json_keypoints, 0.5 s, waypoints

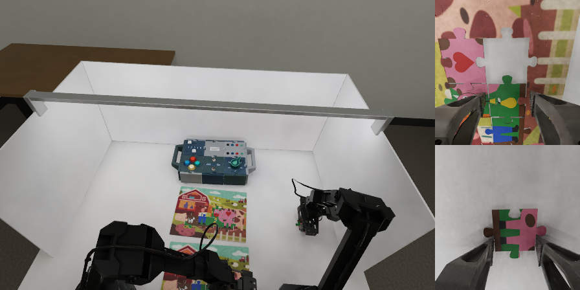R 325 -376 13, -1 1 -100, -100 3 1, 43. L 58 -39 19, -1 8 -100, -100 1 1, 50. Camera -102 -35 935, 68 3 -74, 7 -100 2
{"right": {"points": [326.8, -377.2, 132.6, 357.1, -377.2, 12.2, 293.8, -375.6, 12.9]}, "left": {"points": [59.2, -48.2, 138.5, 22.7, -38.3, 19.3, 93.1, -38.9, 18.5]}}

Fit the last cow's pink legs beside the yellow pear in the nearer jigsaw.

{"right": {"points": [287.9, -337.5, 156.8, 310.4, -327.6, 36.4, 261.1, -346.8, 37.3]}, "left": {"points": [114.3, -29.5, 181.8, 106.9, -23.8, 61.8, 126.7, -21.1, 62.4]}}
